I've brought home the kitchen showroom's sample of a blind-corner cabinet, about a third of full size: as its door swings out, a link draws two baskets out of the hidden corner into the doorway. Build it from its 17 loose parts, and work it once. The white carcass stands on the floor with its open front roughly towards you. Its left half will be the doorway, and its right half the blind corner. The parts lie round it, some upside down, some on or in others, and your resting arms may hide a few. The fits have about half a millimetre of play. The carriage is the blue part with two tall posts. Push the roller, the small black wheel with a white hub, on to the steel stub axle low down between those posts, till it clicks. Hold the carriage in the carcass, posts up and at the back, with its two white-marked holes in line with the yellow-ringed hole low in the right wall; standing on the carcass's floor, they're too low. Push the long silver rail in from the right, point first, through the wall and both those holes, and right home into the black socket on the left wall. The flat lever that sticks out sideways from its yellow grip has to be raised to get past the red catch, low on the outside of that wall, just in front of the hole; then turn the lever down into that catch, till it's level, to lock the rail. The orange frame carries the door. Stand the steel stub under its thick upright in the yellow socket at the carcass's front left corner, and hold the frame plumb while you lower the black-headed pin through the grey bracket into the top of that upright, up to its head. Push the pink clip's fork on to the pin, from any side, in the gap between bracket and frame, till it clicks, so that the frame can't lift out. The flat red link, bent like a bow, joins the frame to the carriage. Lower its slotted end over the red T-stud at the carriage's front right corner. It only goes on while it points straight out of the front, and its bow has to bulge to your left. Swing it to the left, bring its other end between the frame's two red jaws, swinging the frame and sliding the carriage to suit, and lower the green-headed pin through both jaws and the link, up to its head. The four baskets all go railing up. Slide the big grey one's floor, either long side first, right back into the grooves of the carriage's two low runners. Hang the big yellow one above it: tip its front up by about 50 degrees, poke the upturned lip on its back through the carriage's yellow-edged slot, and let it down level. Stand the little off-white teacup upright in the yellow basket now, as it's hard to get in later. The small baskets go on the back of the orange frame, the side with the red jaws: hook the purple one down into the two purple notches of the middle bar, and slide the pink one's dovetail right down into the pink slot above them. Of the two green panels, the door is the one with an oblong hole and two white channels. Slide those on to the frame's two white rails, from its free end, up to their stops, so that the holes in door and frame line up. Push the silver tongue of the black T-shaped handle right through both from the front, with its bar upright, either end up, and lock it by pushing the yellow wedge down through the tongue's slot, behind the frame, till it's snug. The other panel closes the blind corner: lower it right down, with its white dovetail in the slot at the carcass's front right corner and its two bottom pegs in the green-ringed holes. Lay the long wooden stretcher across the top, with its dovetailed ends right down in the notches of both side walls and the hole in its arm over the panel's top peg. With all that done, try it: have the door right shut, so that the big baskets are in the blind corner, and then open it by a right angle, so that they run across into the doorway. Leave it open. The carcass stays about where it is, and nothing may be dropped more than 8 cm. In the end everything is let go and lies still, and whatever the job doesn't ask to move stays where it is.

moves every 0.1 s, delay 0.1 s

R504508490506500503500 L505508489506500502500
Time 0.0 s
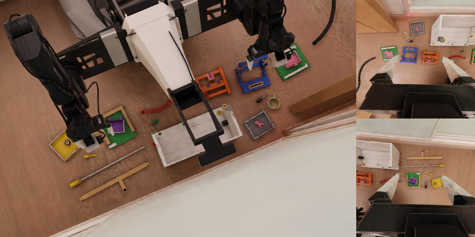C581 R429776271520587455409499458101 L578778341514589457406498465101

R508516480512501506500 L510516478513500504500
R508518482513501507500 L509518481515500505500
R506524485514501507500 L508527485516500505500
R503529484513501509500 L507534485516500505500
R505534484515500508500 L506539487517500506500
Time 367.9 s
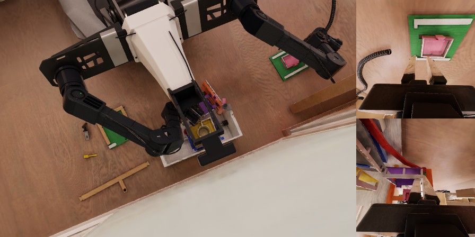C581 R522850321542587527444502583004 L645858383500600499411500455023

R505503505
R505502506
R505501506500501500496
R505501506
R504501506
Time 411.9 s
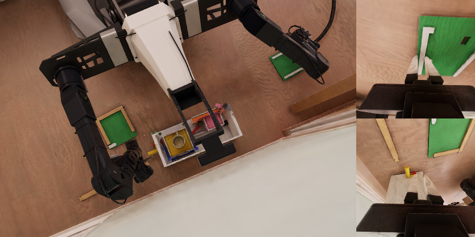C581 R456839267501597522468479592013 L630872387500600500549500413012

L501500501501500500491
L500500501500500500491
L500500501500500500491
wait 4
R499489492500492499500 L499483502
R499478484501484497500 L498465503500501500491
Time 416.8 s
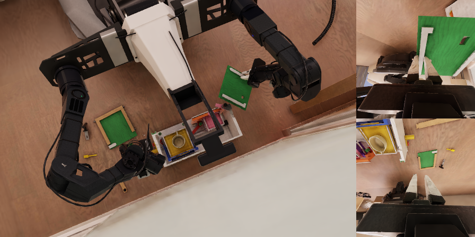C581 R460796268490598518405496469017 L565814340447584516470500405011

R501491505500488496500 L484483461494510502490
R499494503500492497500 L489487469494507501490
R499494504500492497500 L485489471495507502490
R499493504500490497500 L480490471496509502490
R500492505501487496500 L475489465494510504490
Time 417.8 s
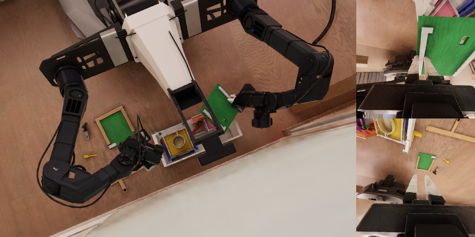C581 R460791271494599516421505439017 L549807315449583521444487418011

R498495504500491497500 L475501488496507507490
R498494504500488496500 L470505490495509509490
R498493505500488496500 L466506488495510510490
R498493505500488495500 L464509491495510510490
R498493505500485495500 L462511494494510512490
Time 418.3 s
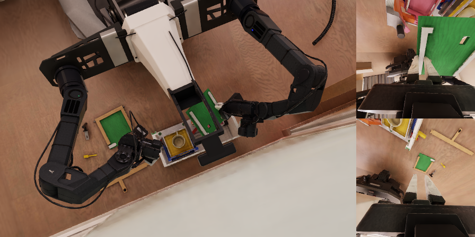C581 R460788274496599515434509425017 L536809308443579523435474428011

R498494504500488495500 L466510497495508511490
R498494505500487495500 L466510498495508511490
R497494506500485494500 L463510497494509513490
R498495505501489495500 L470508497495506511490
R498495504500489495500 L469507500495506511490
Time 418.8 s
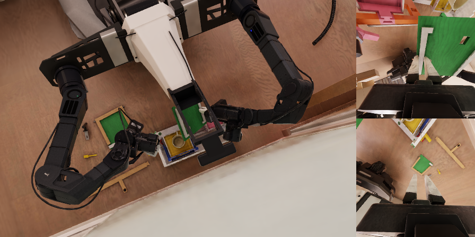C581 R459786276501599515455514412017 L521814306433570524432455441011

R498494505500486494500 L465506500494508513490
R498495505500489496500 L471503498494506511490
R497495504500488496500 L470503500495506511490
R497495505500485494500 L465502501494507514490
R497496505500489495500 L470500499495505512490
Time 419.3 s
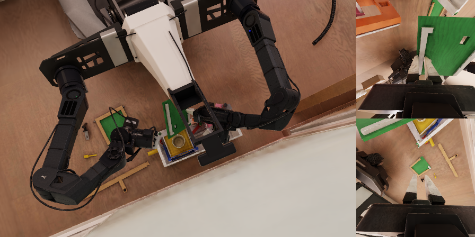C581 R458783279506599516479517404017 L506816305422557526438436455011

R498496505500489495500 L469501503495506511490
R498495506499485494500 L465499503493508514490
R498496504499489495500 L471497501495506511490
R498496506500488495505 L470498504496506511490
R498495507500485494500 L465497504494507515490
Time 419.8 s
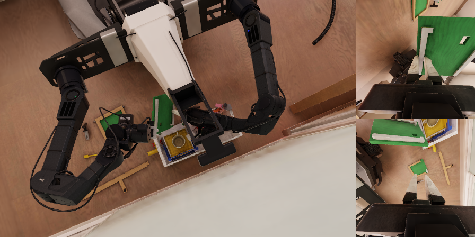C581 R458781281511598516498517401018 L494817306417547529445424466011

R498496505500489495500 L472495501495505512490
R498497505499489495500 L471497504496506511490
R498496507499485494500 L466495502494507514490
R498497506500488496500 L472495498495504512490
R498497506499488496500 L471497500496505512490
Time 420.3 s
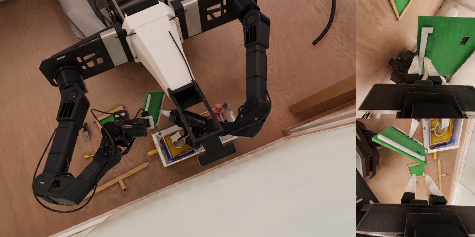C581 R457780284515597519521515404021 L480816305411533533459411480011

R499496508499486494500 L467497498494506514490
R499497507499488495500 L470497495495503512490
R499498507499488496500 L470497495496503511490
R498497508498486495500 L468499492494503513490
R498497508499487496500 L468498488494501512490
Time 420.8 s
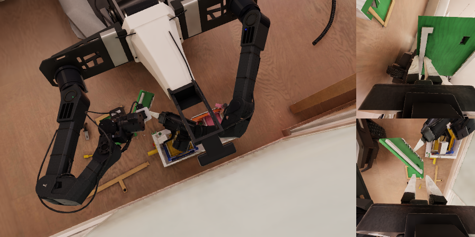C581 R457778287519596521541511409021 L468816302409519537476403490011

R498497510499485495500 L480498497497501507490
R498497511498483494500 L491499503500501503490
R497497514497480493500 L497497503
R497497514497480493500 L499495499
R497497514497480494500 L500494497
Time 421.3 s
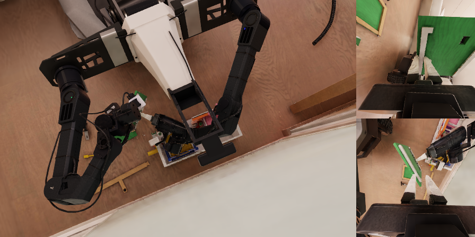C581 R456776292523595524564504424021 L461817302408514538483402494011

R496497514497480494500 L500494497
R496497513497481494500 L500495497
R496498512498483494500 L500496498
R497498510498487495500 L500498499
R498499506499493498500
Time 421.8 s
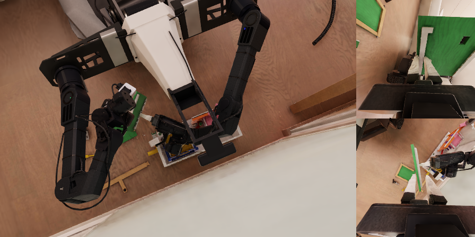C581 R455775298525593527585493447021 L461815300408513537484401494011

R498499505499493498500
R498499506499492497500
R497499507498490497500
R497499507498490497500
R498499505499493498500
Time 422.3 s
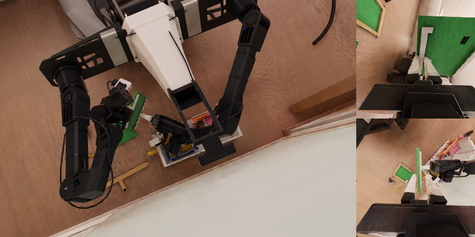C581 R454774301526592528590488458021 L461815301408513537484401494011

R498500503500496499500
hold
hold
hold
hold
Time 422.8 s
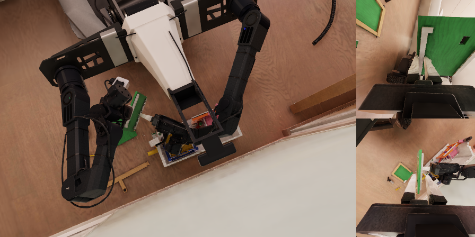C581 R454774301525592529591487462021 L461815301408513537484401494011

R502509502
R504516503
R503519500501504502500
R502516499502504502500
R501513499501503502500
R500509499500503501500
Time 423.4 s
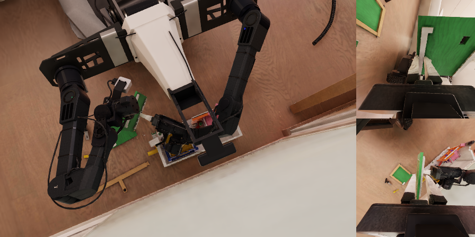C581 R456780303525592531593487465021 L461815301408513537484401494011

R500507500
R500507501
R501507501
R501508501
R501507501
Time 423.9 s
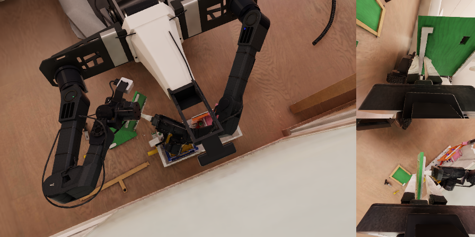C581 R457784304526592531592487463021 L461815301408513537484401494011

R499505500
R499502500
R499501500500499501478
R499501500500500501478
R499501500500500501490
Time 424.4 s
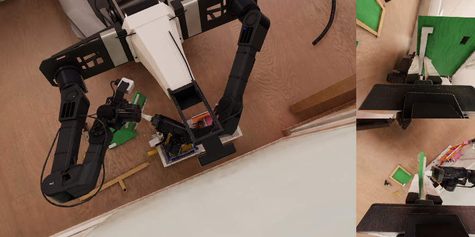C581 R457785304526592531592487462008 L461815301408513537484401494011

R499501500500500501493
R500500500500500500493
R500500500500500500493
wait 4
L499500500500500500514
L500500500500500500505
L500500500500500500517
L501502500499501499511
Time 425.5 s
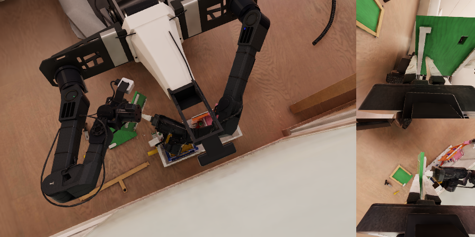C581 R456785304525592531592487463007 L461815301408512537485401494021

L501503500499500499508
L500502500
L500502499
hold
hold
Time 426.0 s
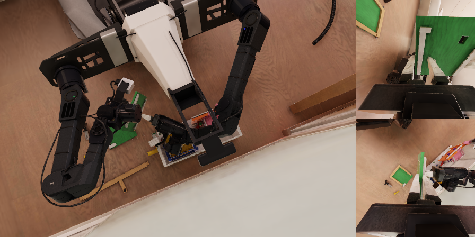C581 R456785304525592531592487463007 L461815301408512537485401494028

hold
L514500495
L528499489
L533498485501500499500
L538500488501499495500
L538497495500499492500
L537495498500499492500
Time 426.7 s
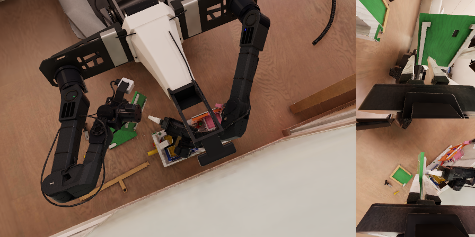C581 R456785304525592531592487463007 L472815298409515539481402493028

L538494499500499490500
L540496502500498488500
L542495506500498488500
L528495502499498493500
L527495502499498492500
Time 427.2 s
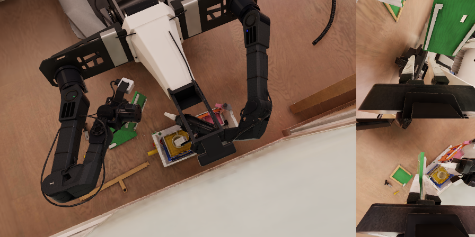C581 R456785304525592531592487463007 L489814301413530539465407493028

L532497505499498489500
L540496511501499488500
L541495507500498488500
L540495507499497487500
L539495509499497487500
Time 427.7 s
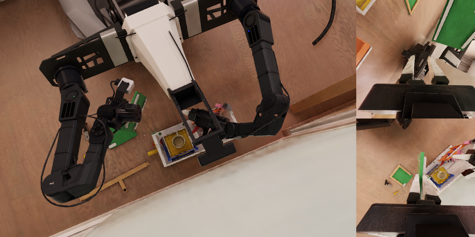C581 R456785304525592531592487463007 L504813306419546538448415492028

L540495510499497488500
L540495510499497487500
L539496510499497487500
L538496511499497488500
L538498512499497488500
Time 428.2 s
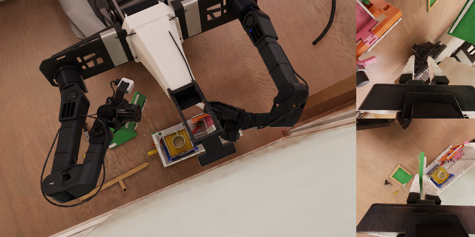C581 R456785304525592531592487463007 L522813312430562535431428491028

L539499513499497487500
L538501513499496487500
L538502513499496487500
L537502513499497487500
L537503512499497487500
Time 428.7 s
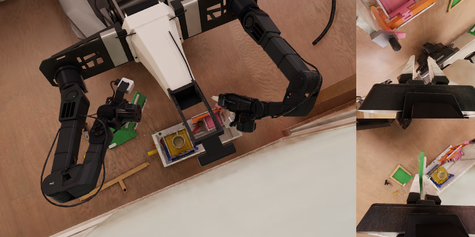C581 R456785304525592531592487463007 L541814320445577532417446488028

L538505512499497487500
L536506512499497487500
L536506512499497487500
L536506512499497487500
L534506511499498487500
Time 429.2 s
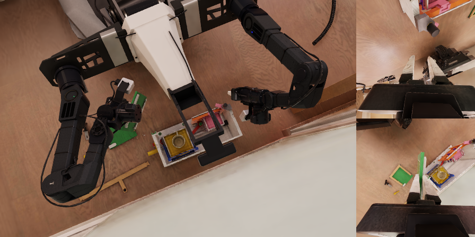C581 R456785304525592531592487463007 L558817325462588529408465484028

L534506511499498487500
L536507512499497486500
L533506512499497487500
L532506513500498488500
L534506514500498487500
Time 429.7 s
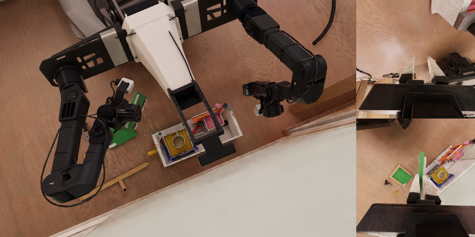C581 R456785304525592531592487463007 L573820330478594527403483482028

L532506512500497487500
L517503508500498493500
L505501504
L501501502
hold
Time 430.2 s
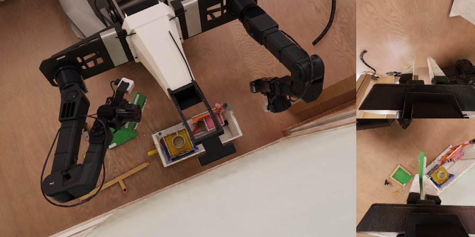C581 R456785304525592531592487463007 L582822333490596526402496479028

hold
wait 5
R504507491501506504493
R509513483502512507493
R513518476502518509493
R514520475502518508493
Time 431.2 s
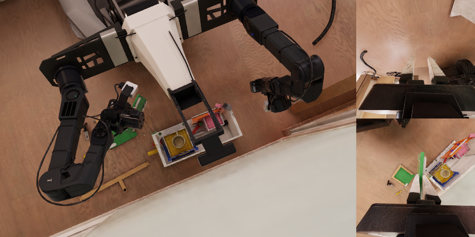C581 R458788301522593531589494455007 L582822333490596526402496479028

R515525477502518508493
R517528480502517508493
R519531488501516509493
R520533494501515508493
R514524500501509505493
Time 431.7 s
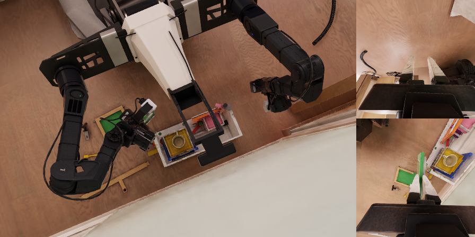C581 R466800292519594528571506430007 L582822333490596526402496479028

R515522508501507504493
R520524512500510504493
R521526514500509504493
R520526516499508503493
R523527517498508502493
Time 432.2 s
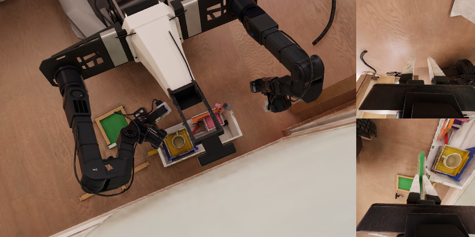C581 R475811294519595524557510418007 L582822333490596526402496479028

R524526518498508501493
R524527515498507500493
R525527510497507499493
R524526506496507499493
R515518505497504500493
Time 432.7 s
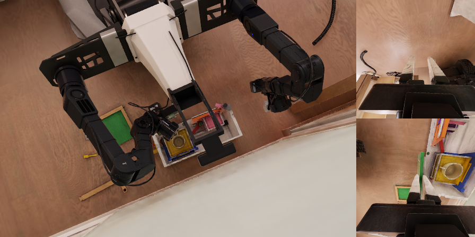C581 R488823299523596516544505410007 L582822333490596526402496479028

R510515501498503500493
R509514497
R510514494499503499493
R508512496
R507510497499501499493
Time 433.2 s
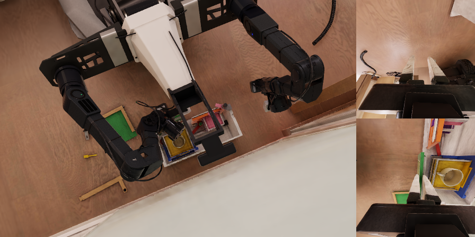C581 R493829298524596512539502408007 L582822333490596526402496479028

R506507497
R505506498
R505506498499501500493
R504506499
R504506499
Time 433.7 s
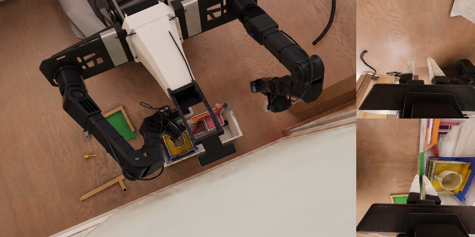C581 R496832296525596511538500407007 L582822333490596526402496479028

R503504499
R501502499
hold
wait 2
R504501502
R507501504
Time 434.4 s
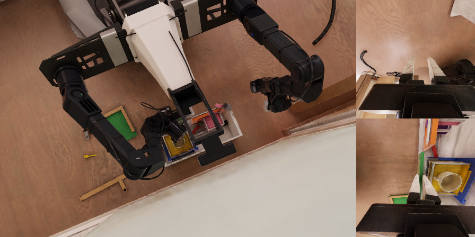C581 R497834296525596510537500407007 L582822333490596526402496479028

R508501503
R508500504
R507499503501500500493
R507499503
R508499502
